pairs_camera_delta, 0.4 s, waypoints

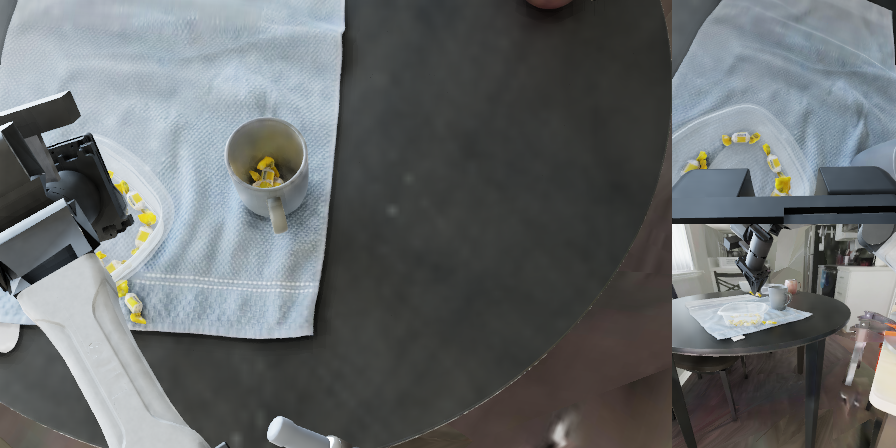R -232 -18 961, 4 -38 92, 95 -27 -15, 11. Camera 1003, 0 -36 -93

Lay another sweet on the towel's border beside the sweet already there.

position x=+54 y=+60 z=-47 rotation rx=-1.3 ry=-5.5 rz=-13.7 grip=-11
